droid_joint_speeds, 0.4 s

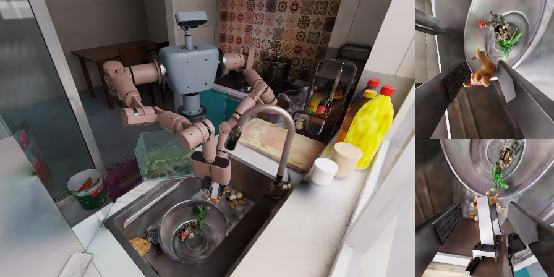R joints -18 96 73 -28 22 101 67, 574 -163 32, -5 11 -99, -80 -60 -3, 70. L joints 6 107 42 -64 -25 30 -27, 559 -152 -26, 60 -52 -61, -61 20 -77, 45. Camera 1101 -463 706, -73 38 -56, 46 89 0

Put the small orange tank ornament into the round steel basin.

[-0.03, 0.00, -0.01, -0.02, 0.00, -0.01, 0.00, 0.01, 0.00, 0.00, 0.00, 0.00, 0.00, 0.00, 0.00, 0.52]
